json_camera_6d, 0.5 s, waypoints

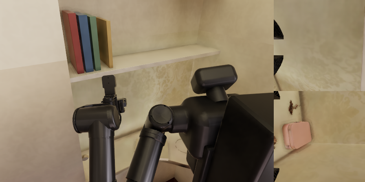R 487 230 1091, -27 -19 94, 96 -11 25, 105. L -88 50 865, 3 -9 100, 99 -11 -4, 27. Camera 914, 0 -88 -48
{"right": {"position": [0.487, 0.230, 1.091], "rotation": [-0.056, -0.976, -0.212, 0.962, -0.110, 0.249], "gripper": 0.105}, "left": {"position": [-0.088, 0.050, 0.865], "rotation": [-0.113, -0.990, -0.087, 0.993, -0.110, -0.044], "gripper": 0.027}}

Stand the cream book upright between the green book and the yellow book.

{"right": {"position": [0.487, 0.230, 1.091], "rotation": [-0.056, -0.976, -0.212, 0.962, -0.110, 0.249], "gripper": 0.105}, "left": {"position": [-0.044, 0.169, 1.023], "rotation": [-0.052, -0.983, 0.175, 0.976, -0.087, -0.200], "gripper": 0.027}}
